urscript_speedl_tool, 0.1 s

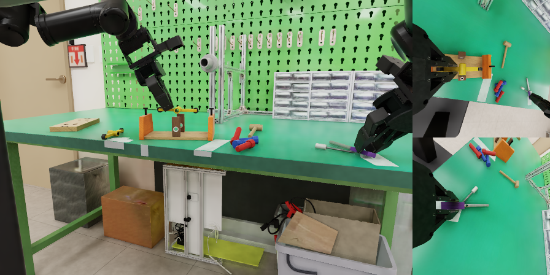R 374 148 636, -26 80 54, 97 22 13, 22. L -120 72 870, 46 89 -3, -8 1 -100, 14. Camera 172, 0 19 98, 100 0 0

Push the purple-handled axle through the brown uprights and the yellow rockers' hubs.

speedl(in_tool([0.081, -0.069, -0.117, 0.01, -0.02, -0.03]), a=5) # right
rq_move(255) # right
speedl(in_tool([0.000, 0.000, 0.000, 0.00, 0.00, 0.00]), a=5) # left
rq_move(255) # left
